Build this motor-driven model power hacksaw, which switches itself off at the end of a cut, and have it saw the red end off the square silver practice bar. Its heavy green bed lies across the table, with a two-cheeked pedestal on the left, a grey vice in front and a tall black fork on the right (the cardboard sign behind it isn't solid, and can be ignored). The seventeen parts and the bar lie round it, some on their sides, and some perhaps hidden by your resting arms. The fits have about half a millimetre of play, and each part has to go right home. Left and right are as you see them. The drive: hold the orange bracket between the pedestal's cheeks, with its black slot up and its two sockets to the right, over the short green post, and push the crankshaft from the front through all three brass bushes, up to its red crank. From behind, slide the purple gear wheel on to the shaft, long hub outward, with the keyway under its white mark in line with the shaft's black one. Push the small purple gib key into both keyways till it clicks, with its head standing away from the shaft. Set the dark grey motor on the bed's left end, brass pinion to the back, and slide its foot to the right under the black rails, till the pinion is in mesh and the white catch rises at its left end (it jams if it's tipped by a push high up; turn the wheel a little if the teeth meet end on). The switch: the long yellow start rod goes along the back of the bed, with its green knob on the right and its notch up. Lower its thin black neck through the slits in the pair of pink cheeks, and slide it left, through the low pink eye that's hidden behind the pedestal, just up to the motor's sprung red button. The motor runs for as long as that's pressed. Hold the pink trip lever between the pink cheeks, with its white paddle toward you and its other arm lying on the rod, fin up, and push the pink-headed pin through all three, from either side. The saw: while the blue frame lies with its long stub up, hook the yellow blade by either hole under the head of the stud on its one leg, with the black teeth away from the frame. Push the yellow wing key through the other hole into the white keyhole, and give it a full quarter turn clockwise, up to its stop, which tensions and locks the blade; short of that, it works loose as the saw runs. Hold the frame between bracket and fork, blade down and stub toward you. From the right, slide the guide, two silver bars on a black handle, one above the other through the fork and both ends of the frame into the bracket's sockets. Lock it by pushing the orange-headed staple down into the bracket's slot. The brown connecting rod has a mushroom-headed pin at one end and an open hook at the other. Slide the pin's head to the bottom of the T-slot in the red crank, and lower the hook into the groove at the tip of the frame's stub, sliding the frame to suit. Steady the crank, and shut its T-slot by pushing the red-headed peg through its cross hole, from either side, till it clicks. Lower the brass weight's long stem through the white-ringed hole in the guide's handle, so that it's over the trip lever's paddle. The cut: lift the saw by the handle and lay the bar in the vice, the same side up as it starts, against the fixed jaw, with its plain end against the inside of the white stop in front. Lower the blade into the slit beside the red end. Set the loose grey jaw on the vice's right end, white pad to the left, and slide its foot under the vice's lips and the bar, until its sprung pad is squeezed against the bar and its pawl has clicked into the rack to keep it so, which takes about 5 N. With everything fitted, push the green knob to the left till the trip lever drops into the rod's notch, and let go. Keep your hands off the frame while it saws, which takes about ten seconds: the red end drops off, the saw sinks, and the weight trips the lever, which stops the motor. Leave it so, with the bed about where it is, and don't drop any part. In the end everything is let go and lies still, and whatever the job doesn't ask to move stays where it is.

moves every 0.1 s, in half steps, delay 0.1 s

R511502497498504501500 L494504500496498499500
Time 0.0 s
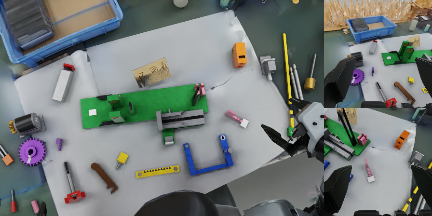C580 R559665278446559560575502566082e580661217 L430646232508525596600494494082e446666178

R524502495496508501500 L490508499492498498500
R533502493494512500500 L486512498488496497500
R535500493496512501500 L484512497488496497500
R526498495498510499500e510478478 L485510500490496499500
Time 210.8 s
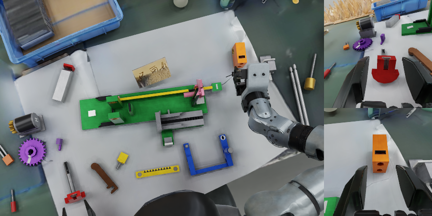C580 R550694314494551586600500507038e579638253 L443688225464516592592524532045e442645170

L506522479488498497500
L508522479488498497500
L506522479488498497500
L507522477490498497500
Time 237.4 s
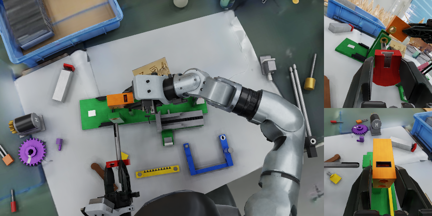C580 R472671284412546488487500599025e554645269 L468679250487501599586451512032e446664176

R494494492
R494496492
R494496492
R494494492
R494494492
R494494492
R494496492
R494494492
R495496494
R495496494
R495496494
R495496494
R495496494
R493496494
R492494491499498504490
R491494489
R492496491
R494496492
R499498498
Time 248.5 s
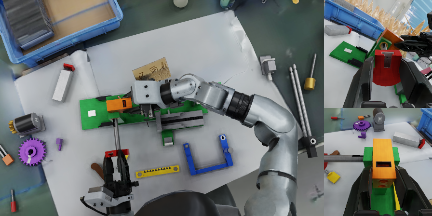C580 R471679283412545486485502599025e552649268 L467678257486500599586450512032e446666180

L497500510
L497500510
L497500510
L497500510
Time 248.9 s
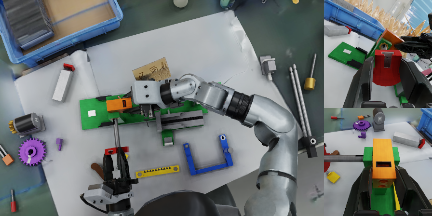C580 R471679283412545486485502599025e552649268 L467678258486500599586450512032e446667181

L499500510
L499500510
L499500510
L497500510
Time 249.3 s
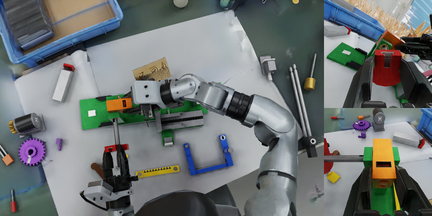C580 R471679283412545486485502599025e552649268 L467678259486500599586450512032e445668183

L497500510
L497500510
L499500512
L499500512
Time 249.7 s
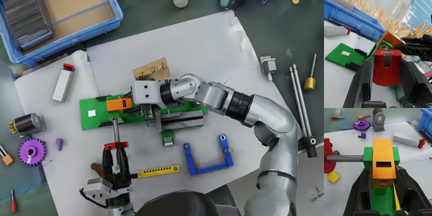C580 R471679283412545486485502599025e552649268 L467678261486500599586450512032e445668184

L499500510
L497500510
L497500510
L499500512
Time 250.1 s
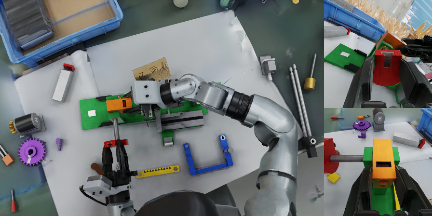C580 R471679283412545486485502599025e552649268 L467678262486500599585450512032e445669185

L499500512
L499500512
L499500512
L499500512
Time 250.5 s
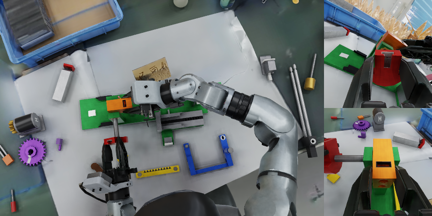C580 R471679283412545486485502599025e552649268 L466678264486501599585449512032e445669186

L499500512
L499500512
L499500512
L499500512
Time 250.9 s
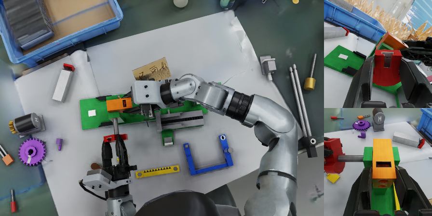C580 R471679283412545486485502599025e552649268 L466678265486500599585449512032e445670187

L499500512
L499500512
L499500512
L499500512
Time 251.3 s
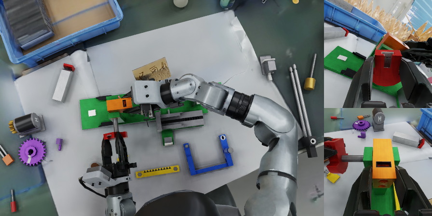C580 R471679283412545486485502599025e552649268 L466678267486500599585449512032e445670188

L499500512
L499500512
L499500512
L499500512
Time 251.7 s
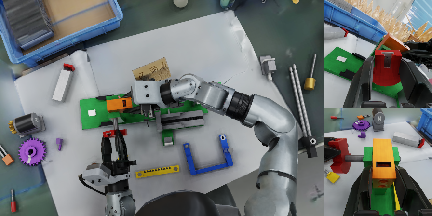C580 R471679283412545486486502599025e552649268 L466678268486500599585449512032e445671189

L498500514
L498500514
L499500512
L499500512
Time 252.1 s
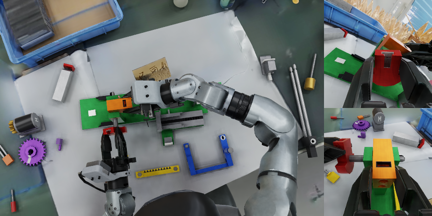C580 R471679283412545486486502599025e552649268 L466678270486500599585449512032e445671190

L499500512
L498500514
L498500514
L498500514
